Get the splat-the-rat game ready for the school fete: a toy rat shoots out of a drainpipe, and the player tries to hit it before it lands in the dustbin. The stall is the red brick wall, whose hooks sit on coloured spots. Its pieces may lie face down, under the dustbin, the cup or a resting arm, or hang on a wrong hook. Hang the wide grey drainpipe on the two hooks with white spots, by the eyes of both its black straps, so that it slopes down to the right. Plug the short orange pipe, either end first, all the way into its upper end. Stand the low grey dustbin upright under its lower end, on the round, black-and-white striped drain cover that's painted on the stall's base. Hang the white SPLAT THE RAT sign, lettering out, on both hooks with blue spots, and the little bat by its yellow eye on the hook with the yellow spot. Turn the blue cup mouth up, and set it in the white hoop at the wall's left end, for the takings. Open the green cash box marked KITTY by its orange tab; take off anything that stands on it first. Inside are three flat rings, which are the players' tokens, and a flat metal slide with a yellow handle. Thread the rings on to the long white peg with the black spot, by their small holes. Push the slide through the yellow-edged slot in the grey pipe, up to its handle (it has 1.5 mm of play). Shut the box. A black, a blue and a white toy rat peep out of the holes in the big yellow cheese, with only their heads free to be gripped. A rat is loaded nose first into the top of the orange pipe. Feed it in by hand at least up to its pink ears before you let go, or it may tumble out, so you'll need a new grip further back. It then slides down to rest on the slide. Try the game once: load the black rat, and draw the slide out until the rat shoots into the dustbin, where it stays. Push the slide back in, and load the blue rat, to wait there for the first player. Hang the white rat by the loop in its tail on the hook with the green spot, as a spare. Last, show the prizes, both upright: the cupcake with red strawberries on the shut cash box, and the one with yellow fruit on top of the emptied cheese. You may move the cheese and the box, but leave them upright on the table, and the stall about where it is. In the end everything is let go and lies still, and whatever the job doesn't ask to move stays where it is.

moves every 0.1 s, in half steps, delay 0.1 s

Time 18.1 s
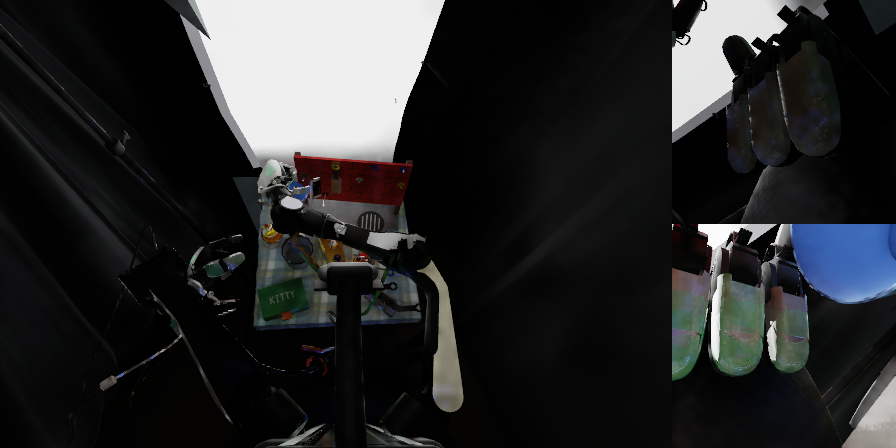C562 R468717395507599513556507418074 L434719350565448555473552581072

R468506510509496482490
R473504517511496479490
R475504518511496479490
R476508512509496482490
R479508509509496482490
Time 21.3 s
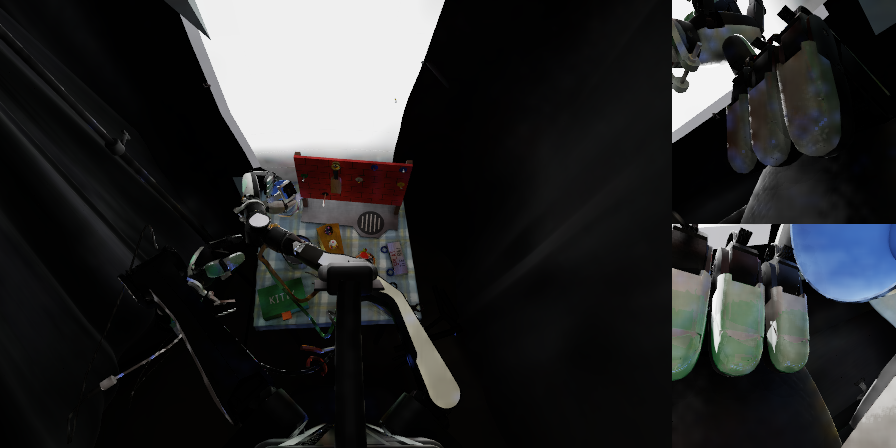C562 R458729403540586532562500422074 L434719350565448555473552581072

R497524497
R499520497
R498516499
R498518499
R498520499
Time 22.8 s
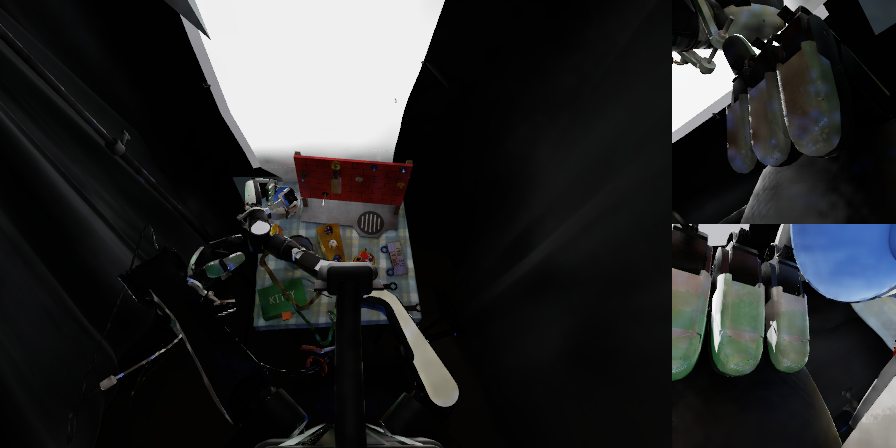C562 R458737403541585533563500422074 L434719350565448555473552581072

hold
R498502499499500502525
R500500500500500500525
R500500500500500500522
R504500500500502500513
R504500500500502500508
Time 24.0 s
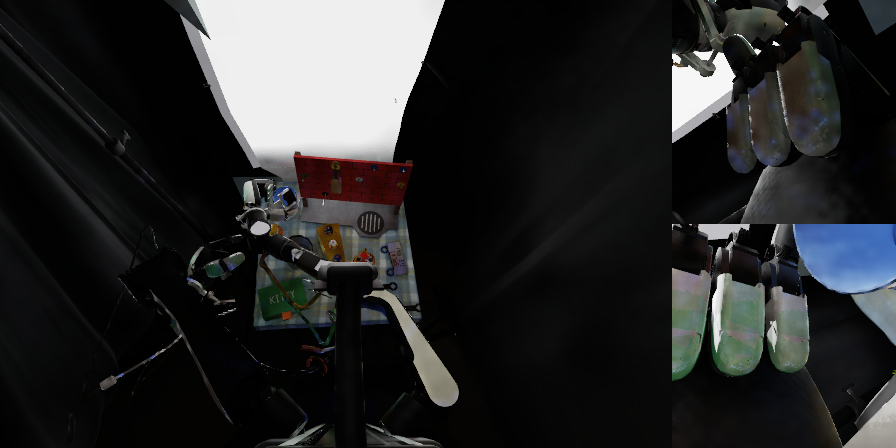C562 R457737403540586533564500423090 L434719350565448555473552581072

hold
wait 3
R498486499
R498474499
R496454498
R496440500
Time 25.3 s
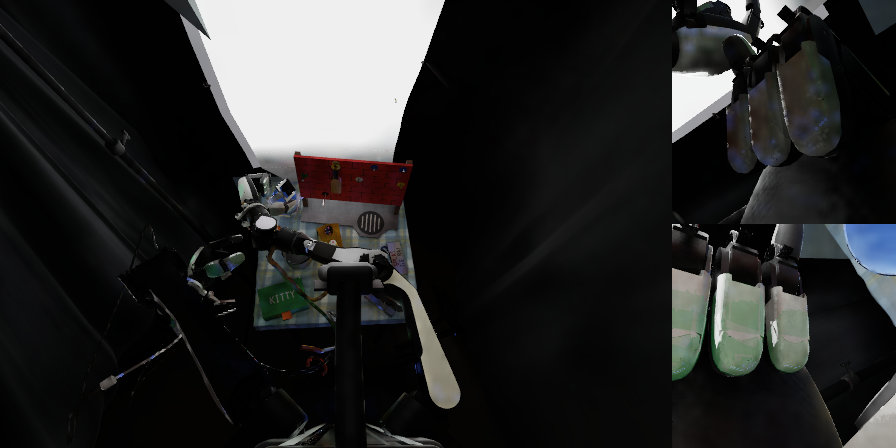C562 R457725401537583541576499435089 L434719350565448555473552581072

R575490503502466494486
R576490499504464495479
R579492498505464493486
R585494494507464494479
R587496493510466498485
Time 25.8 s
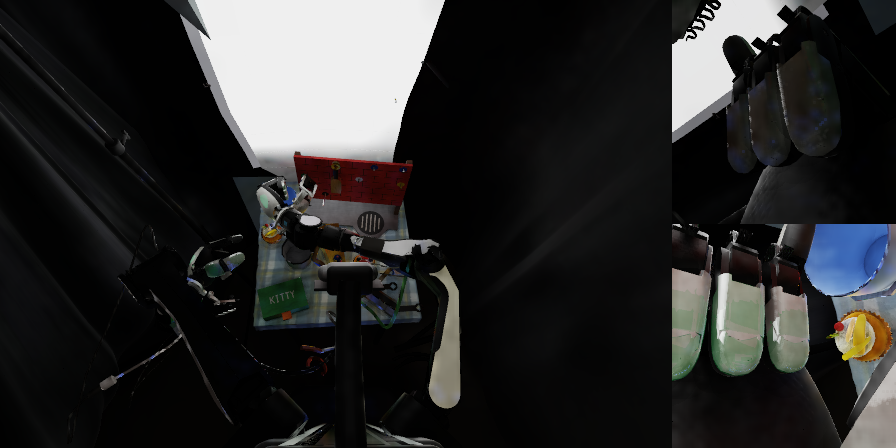C562 R470722399527579556593494463061 L434719350565448555473552581072

R588498491511470500485
R588498491513474501492
R582498490516480502500
R573500491516486504500
R551502497511492500500
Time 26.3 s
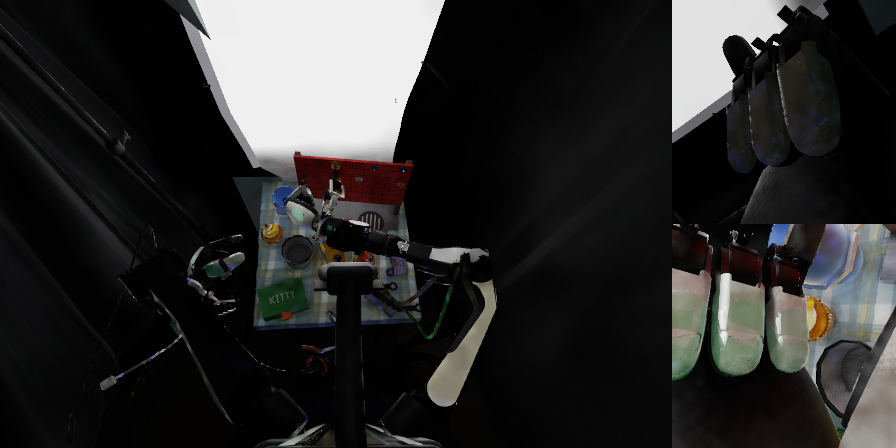C562 R485721396512570571599496487044 L434719350565448555473552581072

R539500499512494503500
R534500497512494503500
R528498494514494503500
R524504499508498501500
R522506500507502505500
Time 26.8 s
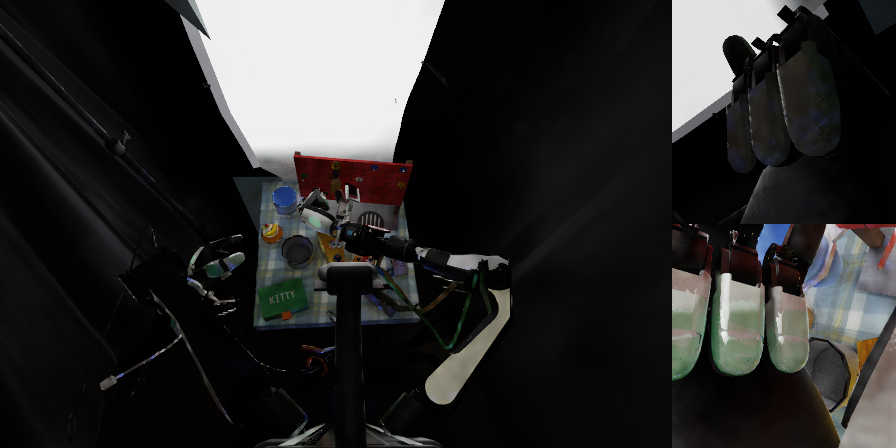C562 R493720395506562578600498494044 L434719350565448555473552581072

R516502498509500504500
R518508494508502508500
R519506497509500504500
R515506495507502505500
R513500499512502503500
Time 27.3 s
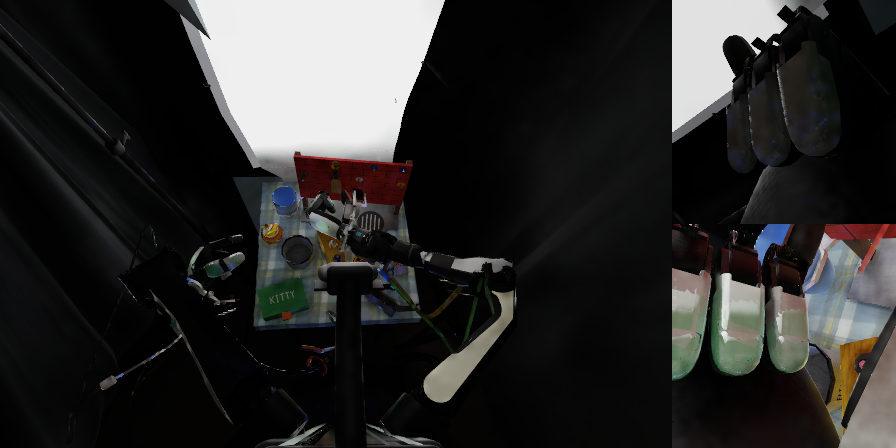C562 R497721395505554584600500494044 L434719350565448555473552581072

R507504499505502504500
R503504499
hold
hold
hold
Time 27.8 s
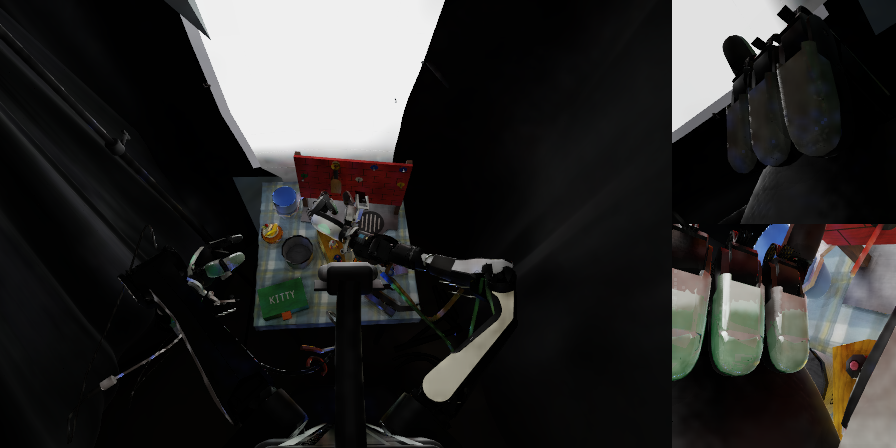C562 R498721395505551586600502493044 L434719350565448555473552581072

R501508513
R501516524
R503516525
R498514521
R495512517
R496510516
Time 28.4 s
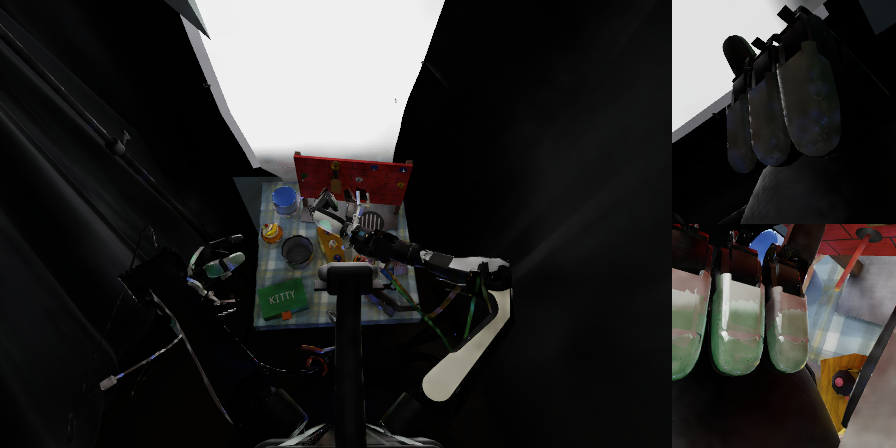C562 R499723399505551586600502493044 L434719350565448555473552581072

R498510514
R497508512
R497508512500498500493
R497508512500498500493
R497506507503498499495
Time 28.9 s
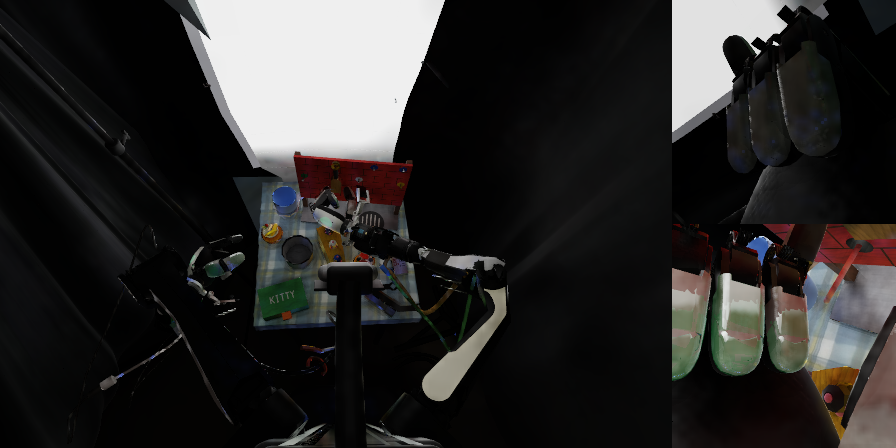C562 R499725402504551586600502494041 L434719350565448555473552581072

R497504503500500500463
R496504500500500500464
R496502498500500500476
R496502498500500500476
R496502498499498502476
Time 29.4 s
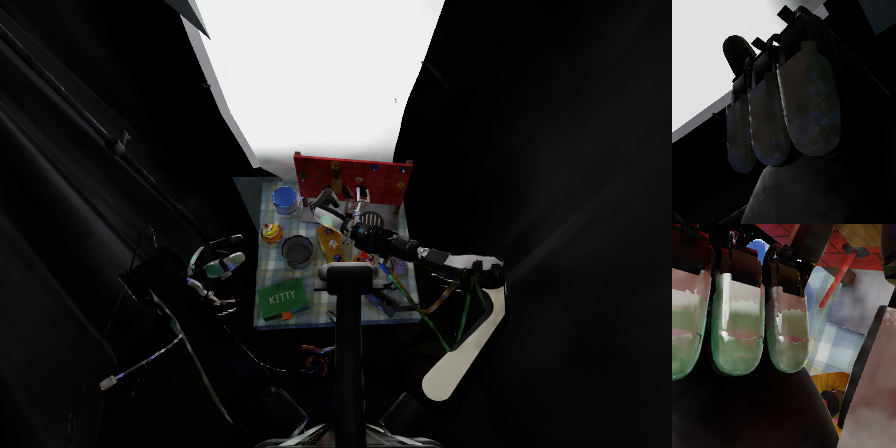C562 R499726403504551586600503494029 L434719350565448555473552581072

R496502498
hold
hold
hold
R498496499
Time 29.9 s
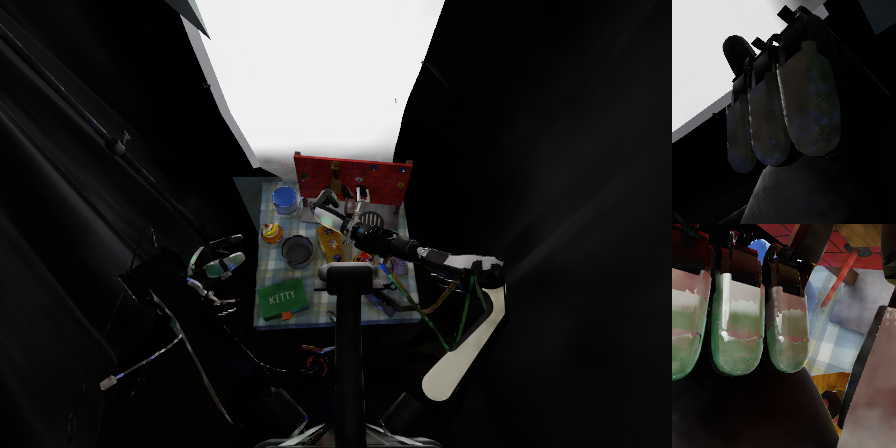C562 R499726403503551586600503494029 L434719350565448555473552581072

R501494498499500497490
R501488498
R503486497
R500484494
R500484489
R501490487
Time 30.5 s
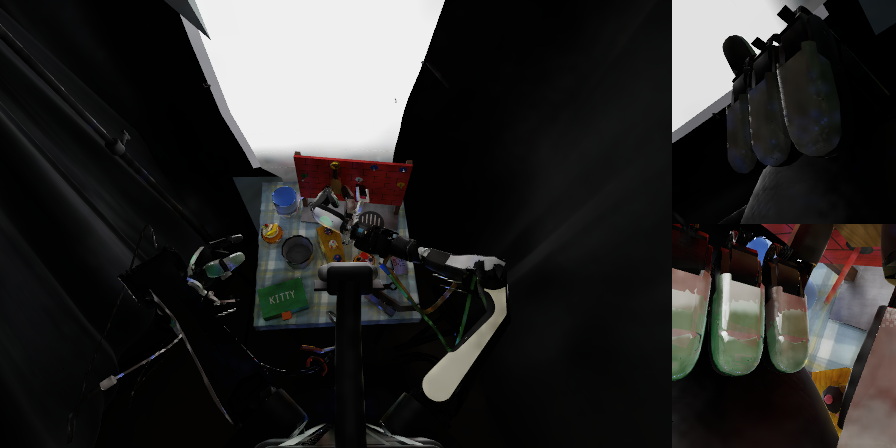C562 R499725402505552585600502494029 L434719350565448555473552581072

R502494486
R502496490
R503496488
R501496487
R504498491
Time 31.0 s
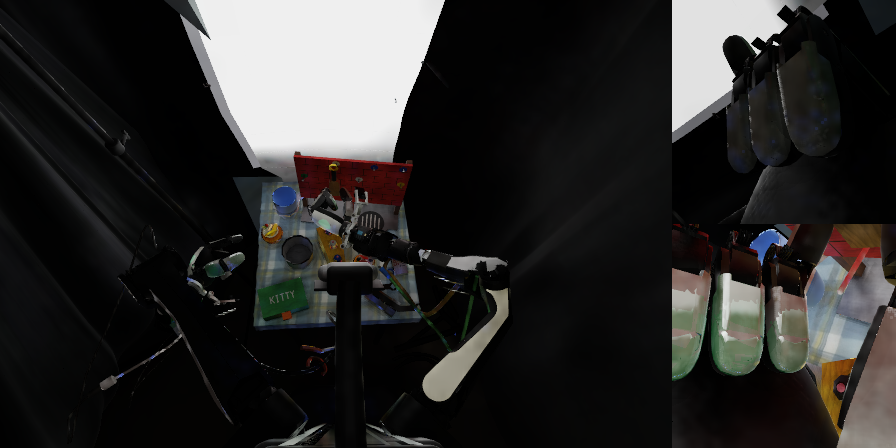C562 R498723399504551586600502495029 L434719350565448555473552581072

R507498494
R507496494
R507496499
R506496500
R507496503
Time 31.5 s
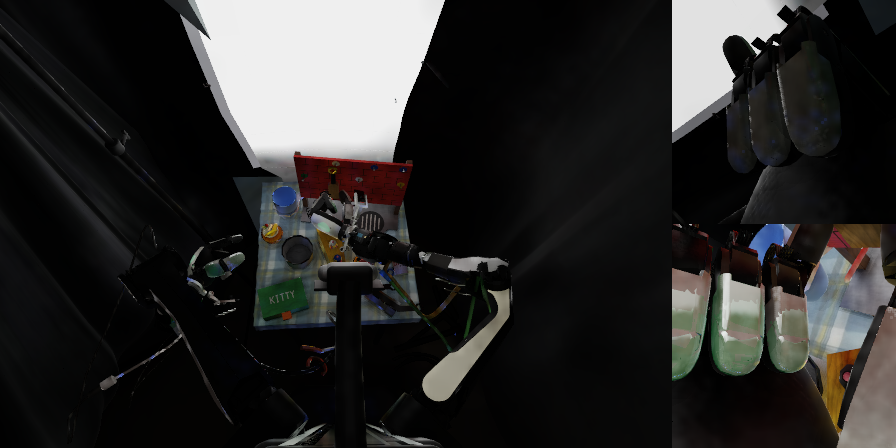C562 R497723397504551586600502495029 L434719350565448555473552581072

R507496503
R507496503
R507496503
R506498502
hold
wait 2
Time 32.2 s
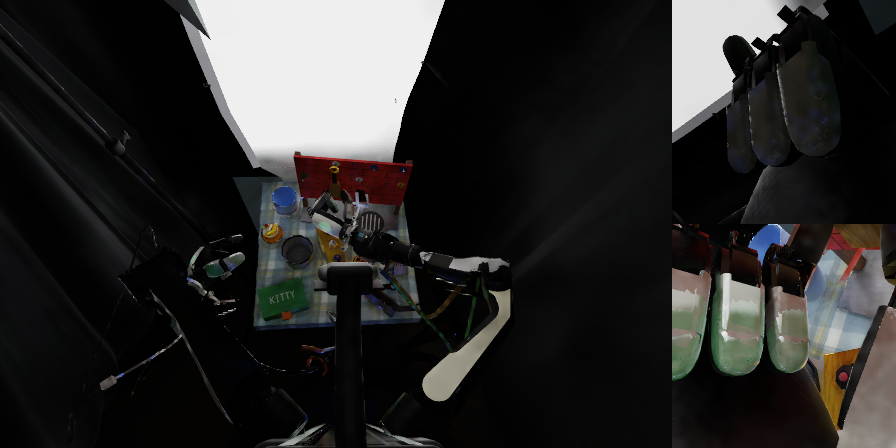C562 R498723397504551586600502494029 L434719350565448555473552581072

R519506495 L504504502503504508500
R538514487502500501490 L510506502505506515500
R561522484504502500490 L514510503506506522500
R572526482 L514510503507508525500
R570524483503504499490 L513506505507508520500
R571520486 L513508505506508522496
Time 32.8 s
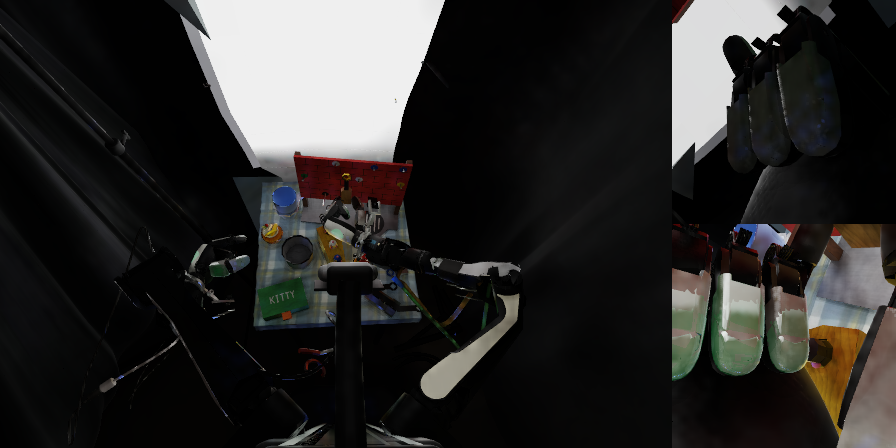C562 R508728394504550587600502494029 L437721350576457549470544585072

R573524487504504502490 L513510505507508525500
R572522488 L514508503508506523500
R573524491 L514508503506506522500
R575524492503502499490 L516510502506508522500
R570520492 L514508503506508522500
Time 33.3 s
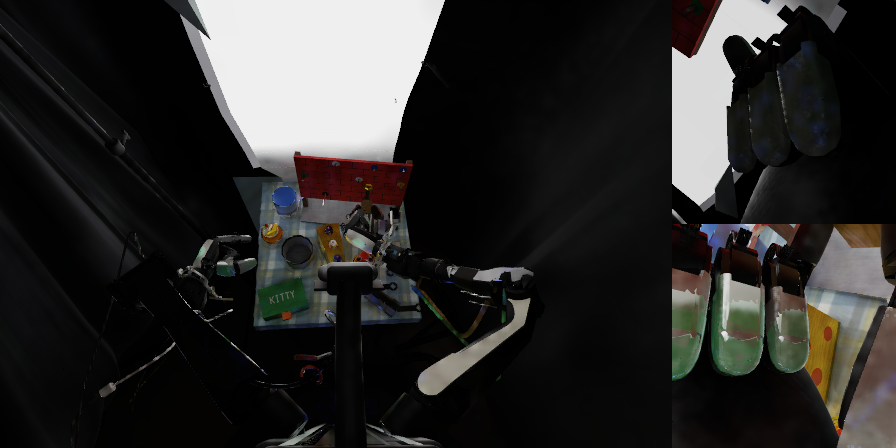C562 R525734390505549587600504492029 L440725351588474541468531589072

R574522494503504499490 L514508503508508523490
R574524494 L514508503508508523490
R570522494503504499490 L514508503507508520493
R562518495 L516510502509508525491
R554516494 L518514503510510532493
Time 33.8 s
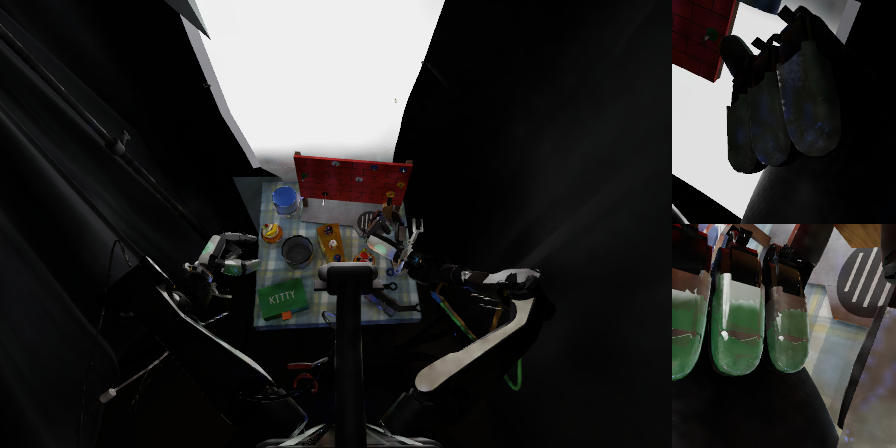C562 R539740388507548587599503490029 L443728351594490533469519593063

R534508497 L521512502510512532488
R515502500 L521512502509512532491
L521512502509512532488
L521512502510512532492
L521512502510514532489
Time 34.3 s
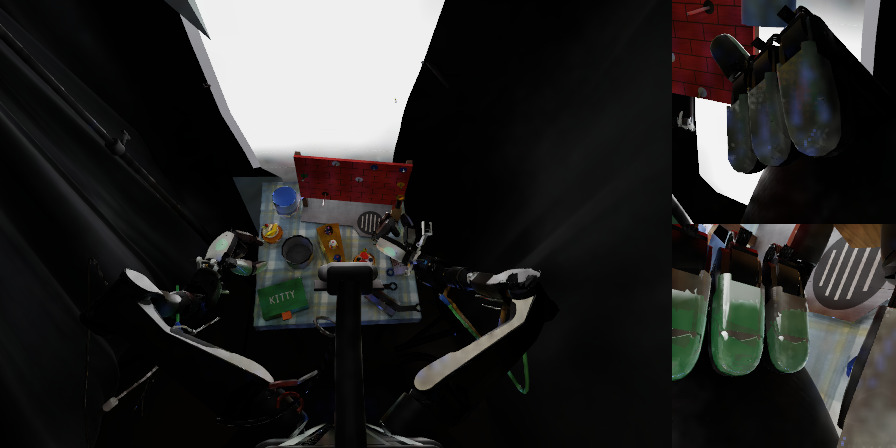C562 R545742387508548587599503489029 L447733352595518524476501597048

L523514501509514532492
L523514501509512532489
L523514501509512530492
R498502499 L524514499509514530491
L522514500509514532494
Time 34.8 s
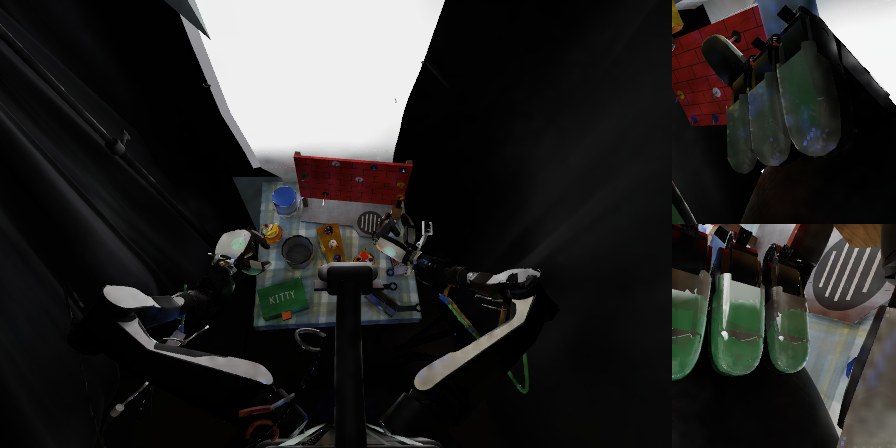C562 R545742387508548588599503490029 L450737352587546516490486598033

L525514497509514532500
L527514498507514529500
L529514499507514529500
L527516498507514531500
L529516497507516529500
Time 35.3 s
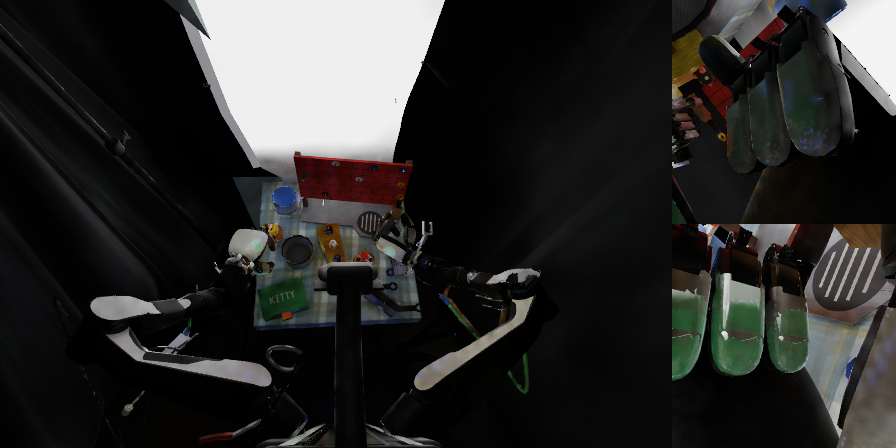C562 R545742388508548588599503490029 L453740353569571512507477597029

L529516497506516528500
L527516498505516530500
L527516498506514528500
L523510497502510516500
L524510495502508512500
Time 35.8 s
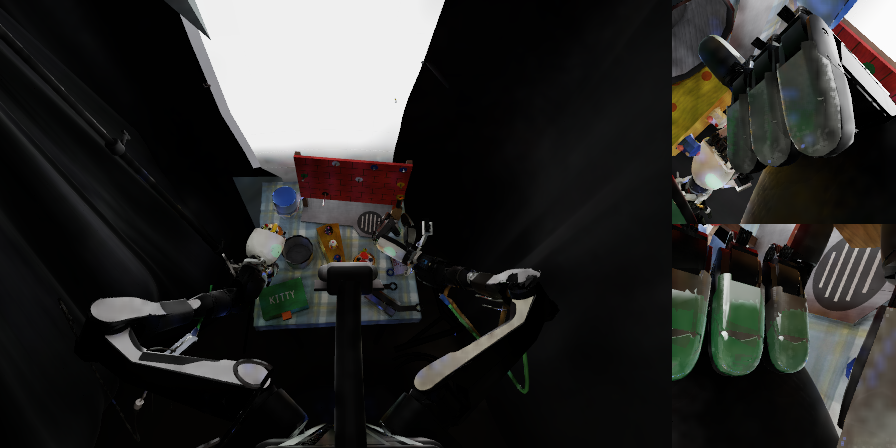C562 R545742388508548588599503490029 L456744353548587510525476594029

L518510499503510519500
L518512499502510520500
L520514498502510516500
L520514498500508515500
L514508497501504509500
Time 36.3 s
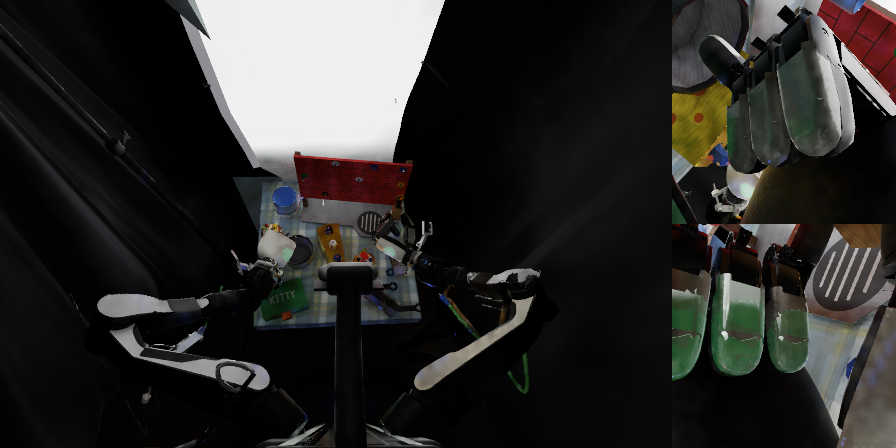C562 R545742388508548588599503490029 L458747354532594509536479591029

L514502497
L508500497
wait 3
R497500503
R495500507
R497500512499500502490
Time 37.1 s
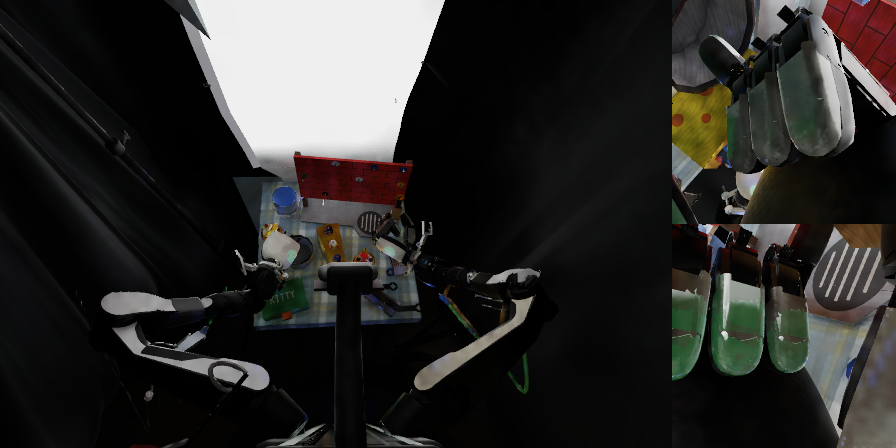C562 R545742388508547588599503490029 L460747353530595509538479590029

R500500515
R501498513
R501498513
R500500515502498501490
R501500513
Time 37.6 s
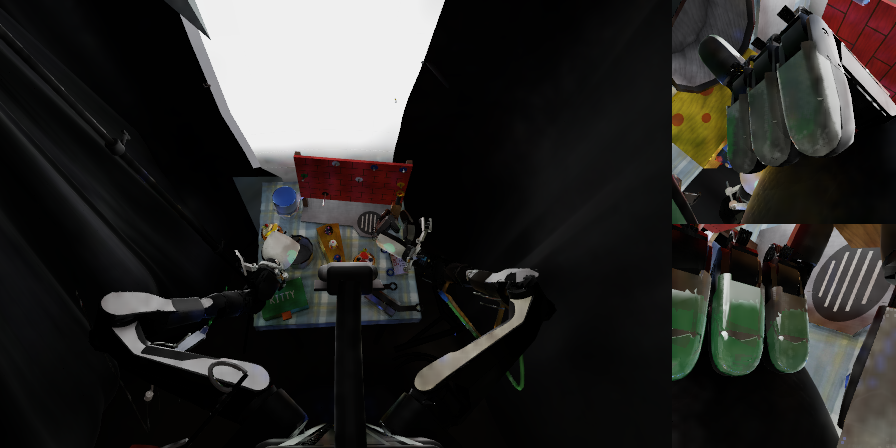C562 R545742391507548588599504490029 L460747353531595509538479590029

R501500513
R500500515
R501500513
R501502513
R498502514
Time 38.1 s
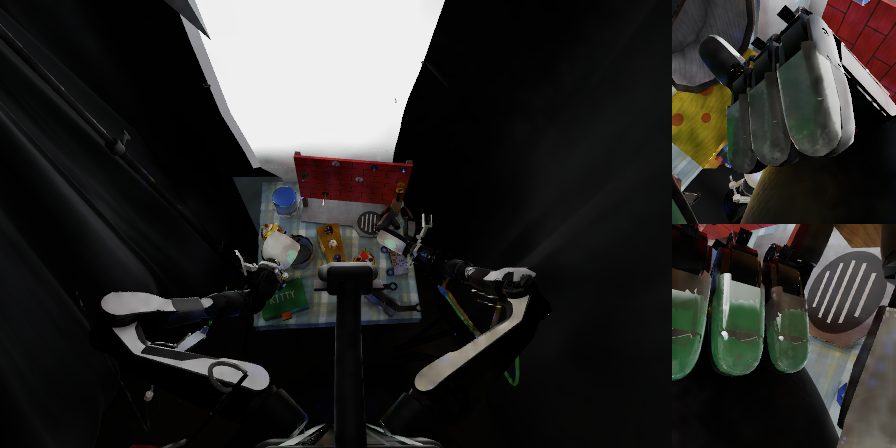C562 R545742394507547588599504490029 L460747353531595509538479590029

R500502511
R499506508
R501510507
R500512506
R500510506
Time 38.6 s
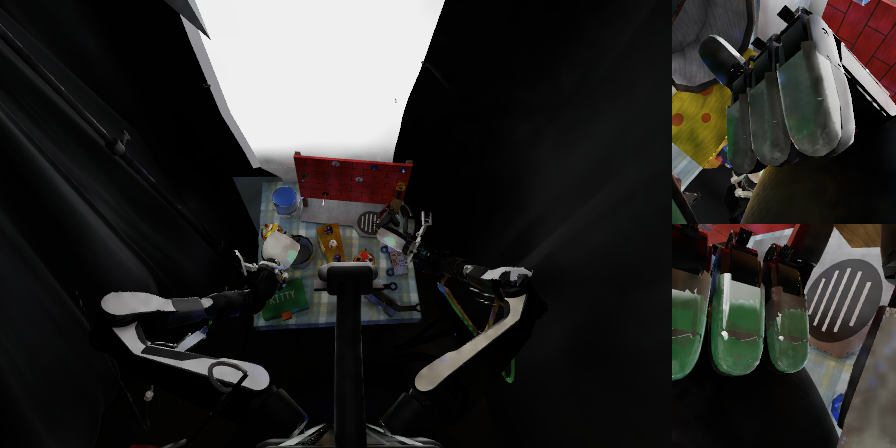C562 R545743396507547588599505490029 L460747353531595509538479590029

R498510504
R499506502
R500504500
hold
hold
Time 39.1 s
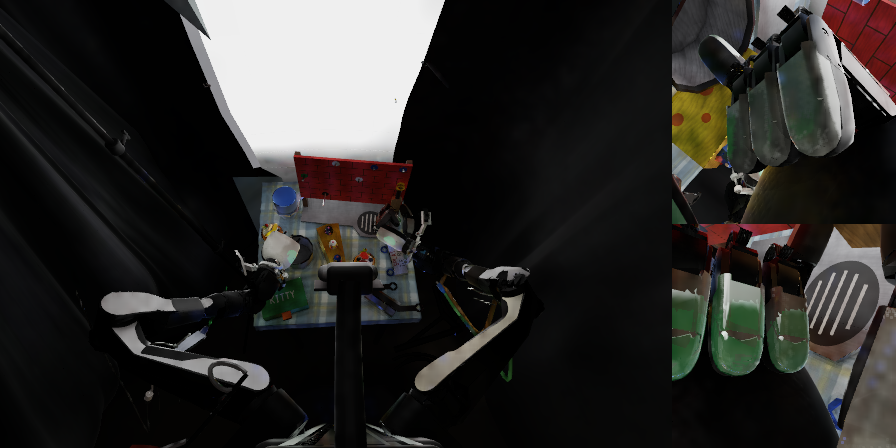C562 R546744397506547588599505490029 L460747353531595509538479590029

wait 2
R498502499498500499523
R498502499498500499523
R498500499500500500519
R502500501500500500511
R500500500500500500507
R500500500500500500506
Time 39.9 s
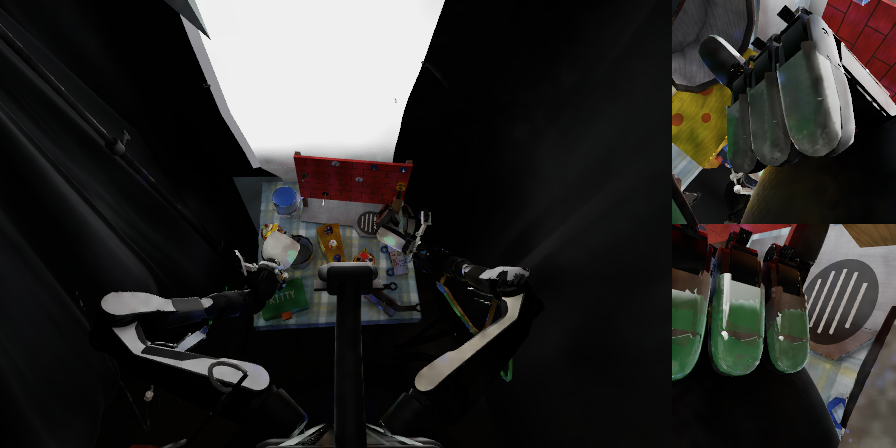C562 R545744397506547588599505490040 L460747353531595509538479590029

R500500500500500500505
R500500500500500500505
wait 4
L505516504
L508528506
L511534505
L506522502
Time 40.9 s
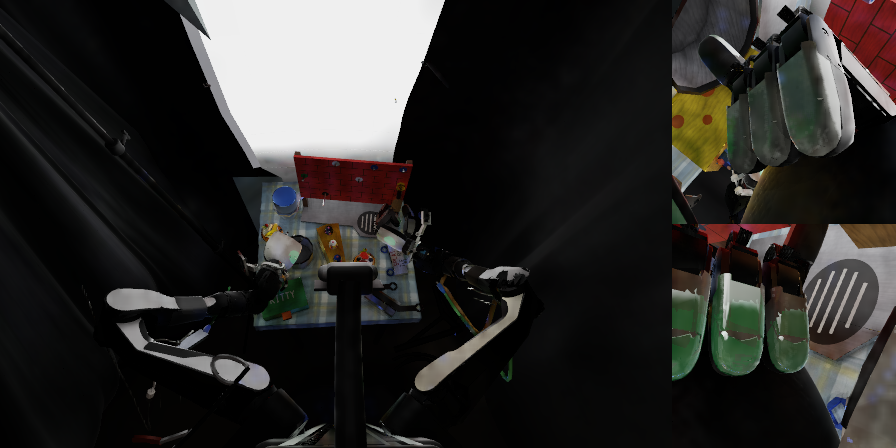C562 R545744397506547588599505490042 L462750354531595509538479590029

L506518502
L506516502
L504518502
L506518500
L506518502
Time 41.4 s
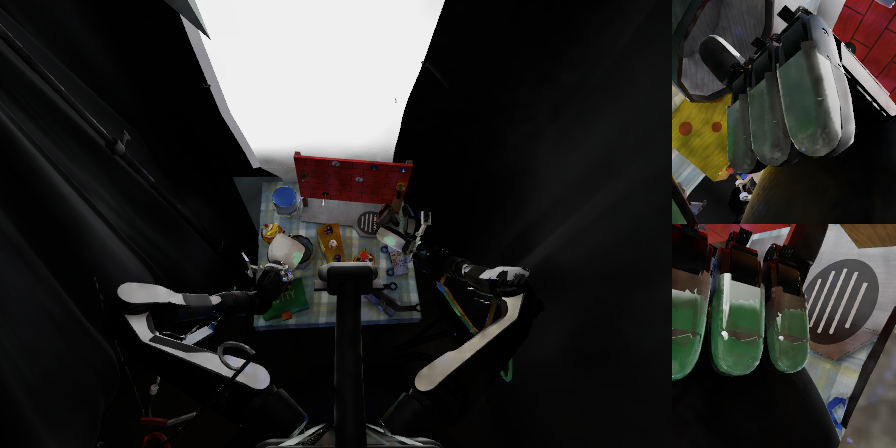C562 R545744397506547588599505490042 L463754354532594509537479590029

L506518502
L502514501
L500508500498502499473
L497504501498500499473
L497502503499500502483
